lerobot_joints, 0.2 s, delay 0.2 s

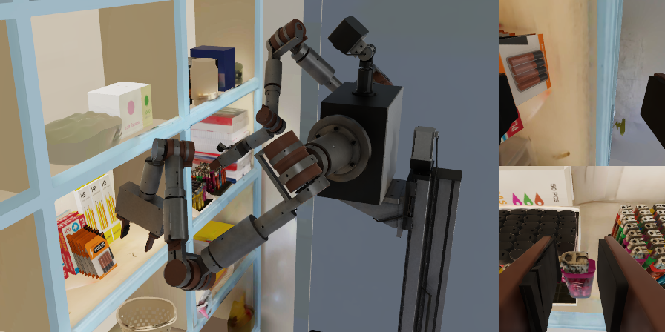R joints -136 -103 151 -110 74 75 134, 484 -110 148, 82 4 -58, 5 -100 0, 22. L joints 43 66 -70 -114 -39 130 45, 459 439 120, 31 -2 -95, -95 3 -31, 72. Camera -332 1594 830, 35 -87 -34, -93 -37 0
{"right_j1.pos": -136.1, "right_j2.pos": -102.7, "right_j3.pos": 151.3, "right_j4.pos": -109.8, "right_j5.pos": 74.5, "right_j6.pos": 75.0, "right_j7.pos": 134.3, "right_grip.pos": 31, "left_j1.pos": 43.0, "left_j2.pos": 65.9, "left_j3.pos": -70.5, "left_j4.pos": -114.4, "left_j5.pos": -39.4, "left_j6.pos": 130.0, "left_j7.pos": 45.0, "left_grip.pos": 100}

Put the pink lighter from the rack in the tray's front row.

{"right_j1.pos": -140.5, "right_j2.pos": -109.3, "right_j3.pos": 150.5, "right_j4.pos": -98.7, "right_j5.pos": 76.3, "right_j6.pos": 75.4, "right_j7.pos": 131.7, "right_grip.pos": 21, "left_j1.pos": 43.0, "left_j2.pos": 65.9, "left_j3.pos": -70.5, "left_j4.pos": -114.4, "left_j5.pos": -39.4, "left_j6.pos": 130.0, "left_j7.pos": 45.0, "left_grip.pos": 100}
